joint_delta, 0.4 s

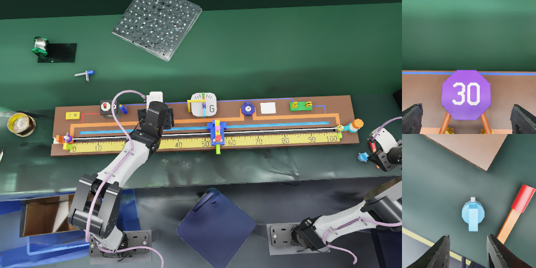R joints -55 115 87 -61 -14 -84, 252 -594 82, 20 13 -97, 49 -87 -2, 30. L joints -24 107 63 -4 -17 -16, 454 165 98, 71 1 -71, 0 -100 -1, 68. Camera 81 24 1084, 27 -1 -96, -5 -100 0

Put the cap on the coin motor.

R484506492516474476501 L500500500500500500499
